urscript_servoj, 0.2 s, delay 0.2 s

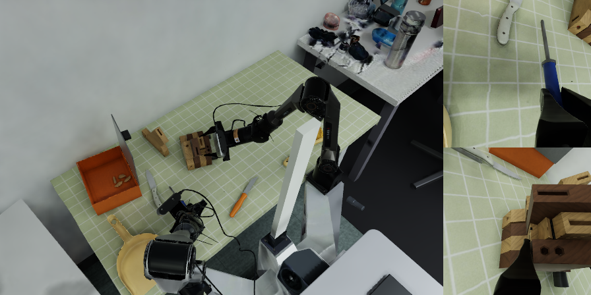R joints 34 103 -38 -13 -31 -35, 346 -36 91, 64 56 -52, 75 -33 57, 64. L joints -48 67 -6 -58 -14 9, 186 168 58, 57 -32 -76, -3 -93 37, 17. Camera -321 443 1147, 47 -39 -79, -64 -77 0
servoj([0.5858, 1.7934, -0.6548, -0.2344, -0.5404, -0.6061]) # right
rq_move(93) # right
servoj([-0.8374, 1.1669, -0.0994, -1.0038, -0.2377, 0.1633]) # left
rq_move(212) # left

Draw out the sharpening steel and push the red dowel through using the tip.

rq_move(122) # right
servoj([-1.0925, 1.3833, -0.0668, -0.9745, -0.5725, 0.2225]) # left
rq_move(252) # left
